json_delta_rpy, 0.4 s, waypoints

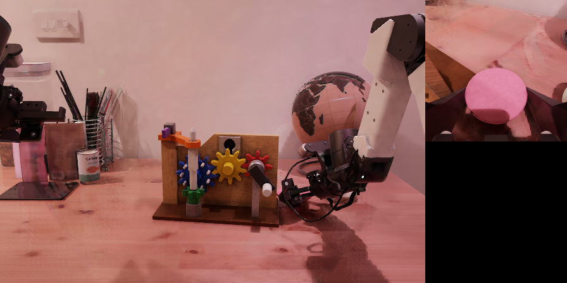R 489 -194 27, 75 43 -51, 50 -87 0, 80. L 240 280 215, 82 0 -57, 0 100 0, 30. Camera -338 -16 350, 97 1 -23, 2 -100 0

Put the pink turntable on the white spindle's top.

{"right": {"position": {"x": -30.2, "y": -3.7, "z": 93.2}, "rotation": {"roll": 2.0, "pitch": -4.7, "yaw": 0.0}, "grip": 0.45}, "left": {"position": {"x": 0.0, "y": 0.0, "z": -0.3}, "rotation": {"roll": 0.0, "pitch": 0.1, "yaw": 0.0}}}
